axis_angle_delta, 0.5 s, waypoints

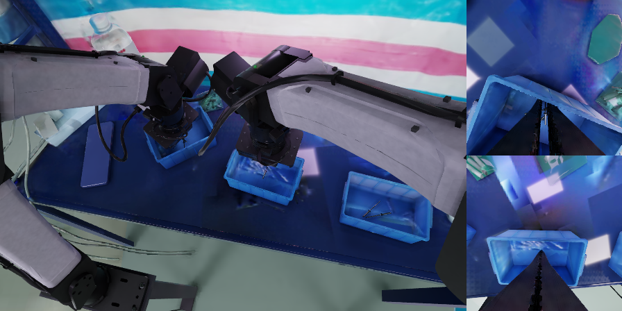R 293 25 59, 13 -2 -99, -18 -98 -1, 0. L 343 257 17, 20 28 -94, 88 -47 5, 10. Camera 48 -6 550, 43 19 -88, 20 -97 -11

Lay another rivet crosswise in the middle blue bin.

right position: -0.1 -0.4 -2.7; rotation: -0.88 -0.43 -0.22 1.6; gripper: 0.0
left position: 0.0 -0.1 -0.3; rotation: -0.51 0.85 -0.13 0.3; gripper: 1.0
